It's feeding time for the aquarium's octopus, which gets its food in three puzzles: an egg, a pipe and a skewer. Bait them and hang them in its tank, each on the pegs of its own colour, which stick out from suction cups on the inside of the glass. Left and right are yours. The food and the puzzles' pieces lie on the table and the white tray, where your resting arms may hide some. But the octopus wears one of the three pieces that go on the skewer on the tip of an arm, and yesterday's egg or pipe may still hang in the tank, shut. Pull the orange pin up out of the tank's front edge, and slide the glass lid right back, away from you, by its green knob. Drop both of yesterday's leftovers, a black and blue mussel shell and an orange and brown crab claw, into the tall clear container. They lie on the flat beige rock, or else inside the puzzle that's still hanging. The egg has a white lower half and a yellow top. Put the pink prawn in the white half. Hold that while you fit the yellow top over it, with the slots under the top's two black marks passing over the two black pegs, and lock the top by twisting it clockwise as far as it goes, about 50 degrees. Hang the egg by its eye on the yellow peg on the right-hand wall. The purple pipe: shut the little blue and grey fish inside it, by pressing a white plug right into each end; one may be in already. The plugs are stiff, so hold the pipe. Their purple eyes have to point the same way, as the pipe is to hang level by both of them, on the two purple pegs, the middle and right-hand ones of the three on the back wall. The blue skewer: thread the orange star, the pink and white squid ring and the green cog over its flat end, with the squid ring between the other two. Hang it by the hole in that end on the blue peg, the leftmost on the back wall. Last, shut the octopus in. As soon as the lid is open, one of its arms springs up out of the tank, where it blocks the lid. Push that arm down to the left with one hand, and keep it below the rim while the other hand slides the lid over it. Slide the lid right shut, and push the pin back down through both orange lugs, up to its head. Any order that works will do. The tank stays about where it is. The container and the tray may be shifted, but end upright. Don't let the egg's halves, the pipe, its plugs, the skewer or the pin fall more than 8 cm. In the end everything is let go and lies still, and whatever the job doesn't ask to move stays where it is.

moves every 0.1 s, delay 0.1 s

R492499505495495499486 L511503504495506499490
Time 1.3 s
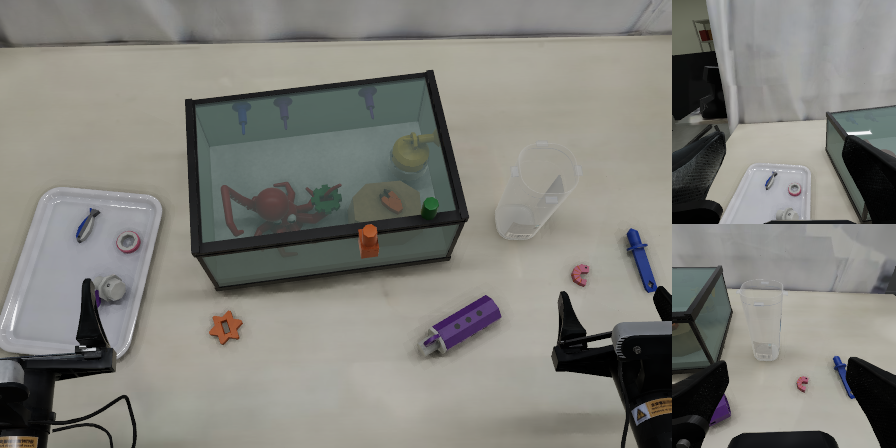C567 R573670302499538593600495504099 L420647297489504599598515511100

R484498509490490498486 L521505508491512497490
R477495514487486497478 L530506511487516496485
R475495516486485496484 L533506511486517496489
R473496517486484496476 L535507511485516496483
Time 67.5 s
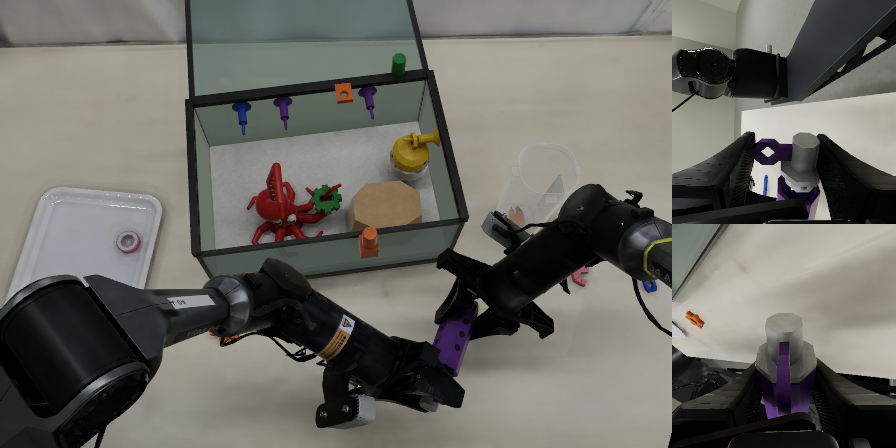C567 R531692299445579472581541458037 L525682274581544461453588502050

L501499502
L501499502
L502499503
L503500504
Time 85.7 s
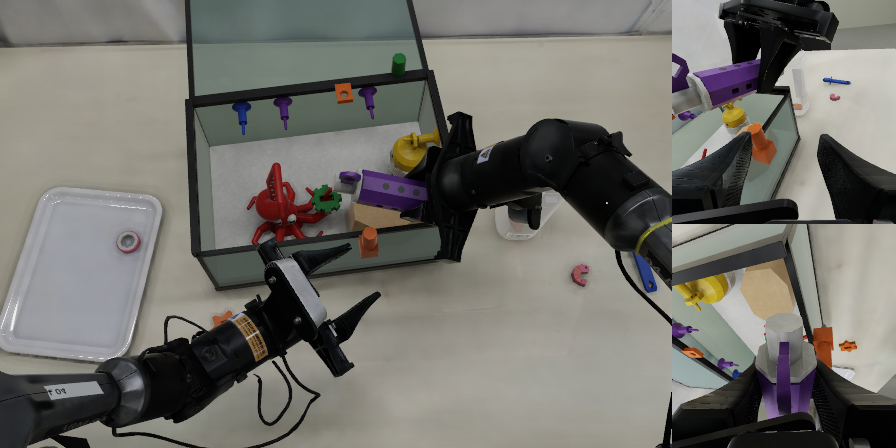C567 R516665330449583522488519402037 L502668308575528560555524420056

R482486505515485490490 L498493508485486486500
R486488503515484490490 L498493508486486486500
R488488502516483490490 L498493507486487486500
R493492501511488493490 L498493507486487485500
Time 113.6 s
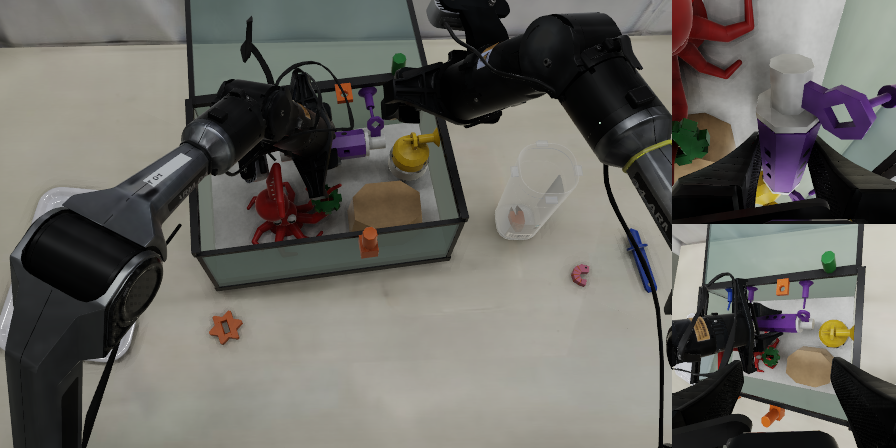C567 R518649351457584532590537525074 L493689363534589532486471595037

R504508502509481485500
R504508501508481485500
R504508501507481485500
R504509501507481485500
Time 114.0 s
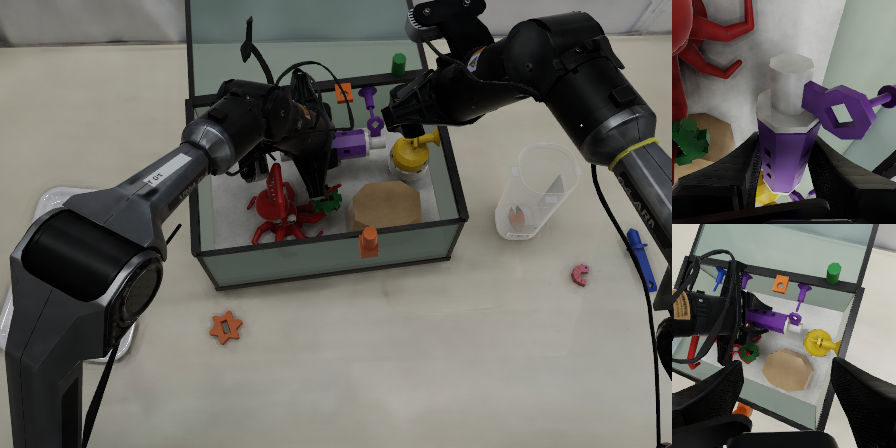C567 R518652352463587533586519547074 L493689363534589532486471595037

R505510500506481484500
R505510500506481484500
R505510500505481484500
R505510500504481484500
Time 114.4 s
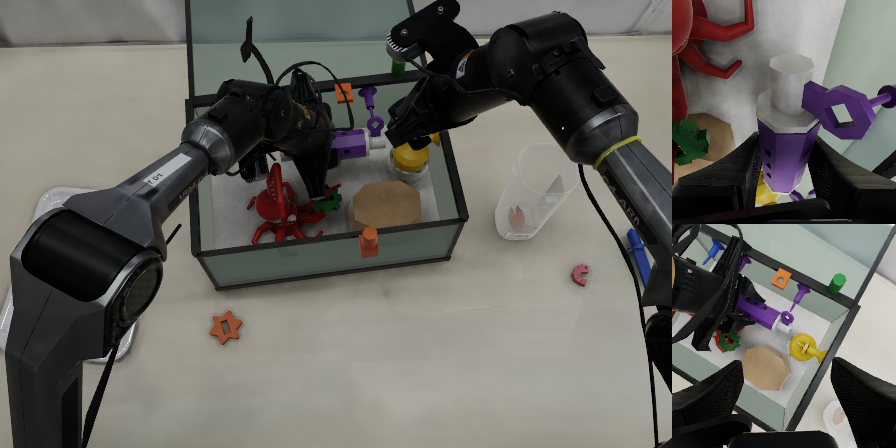C567 R519655353470589534576500565074 L493689363534589532486471595037

R505509500504481484500
R505509499504481484500
R505510499503481484500
R505510499503480484500
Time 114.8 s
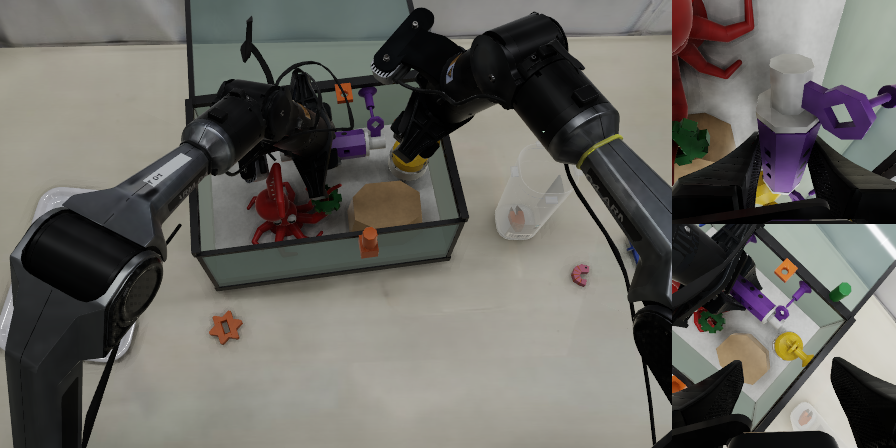C567 R520657354478591535559484579074 L493689363534589532486471595037

R505510499502480484500
R506509499502480484500
R506509499502481484500
R506509499501481483500
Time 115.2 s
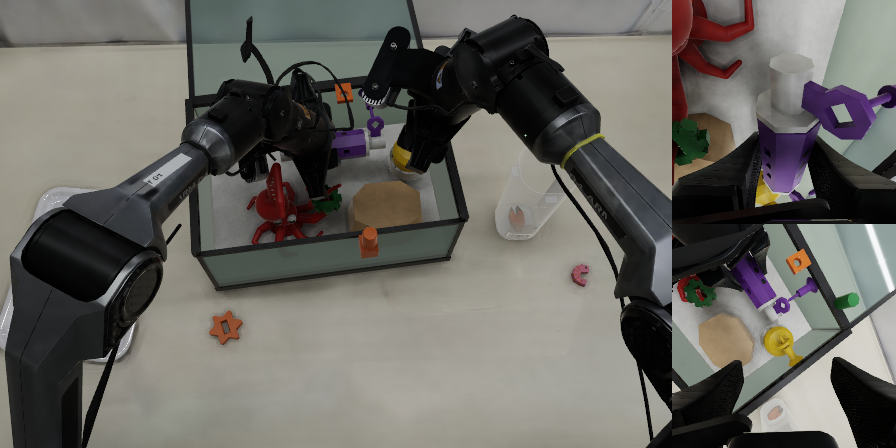C567 R521660355485592536537471588074 L493689363534589532486471595037

R506510499501481483500
R506510499500481483500
R506510499500481484500
R506509499500481484500
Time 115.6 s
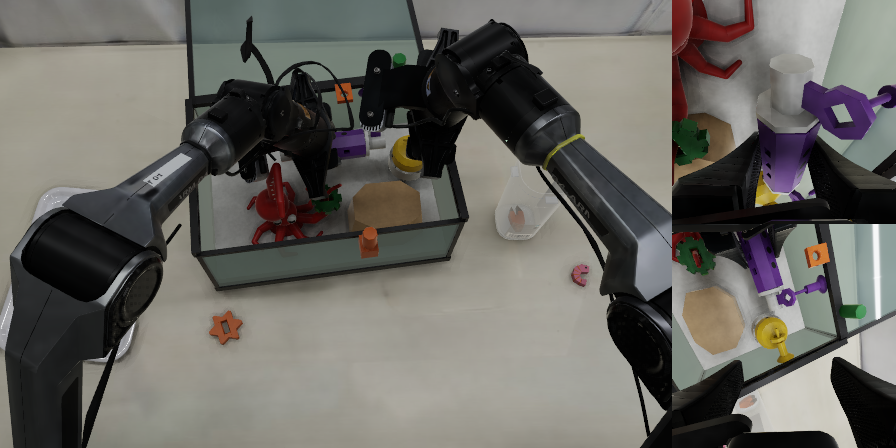C567 R522663356492593537511464593074 L493689363534589532486471595037

R506509499500481483500
R505507498499487488500
R505504497498494493500
R504502497498498497500
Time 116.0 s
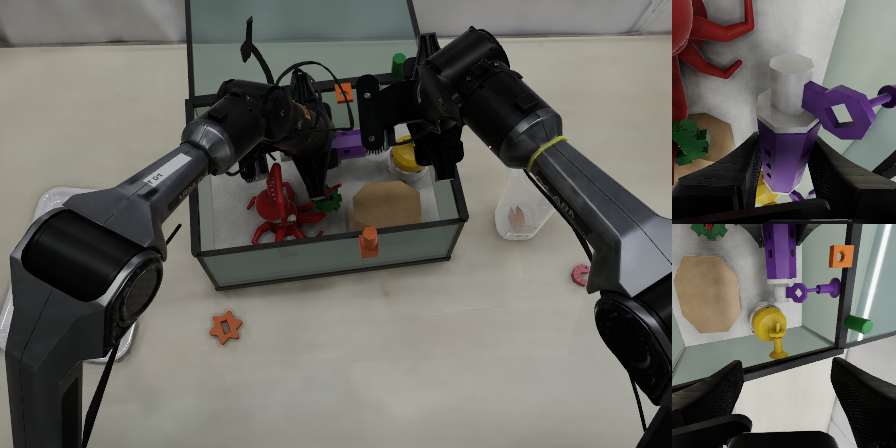C567 R523665357499592538488462592074 L493689363534589532486471595037

R504501497
R504501497
R504501497
R503501497
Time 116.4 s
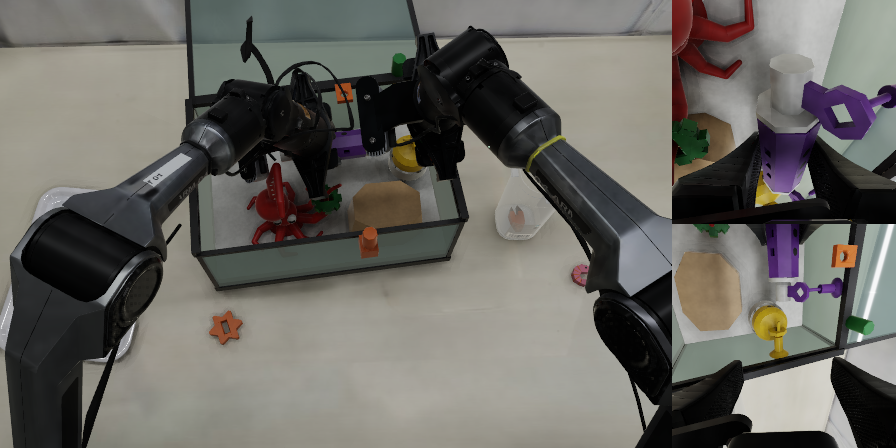C567 R523665357499593538487462592074 L493689363534589532486471595037

R503501498
R502500499
hold
hold
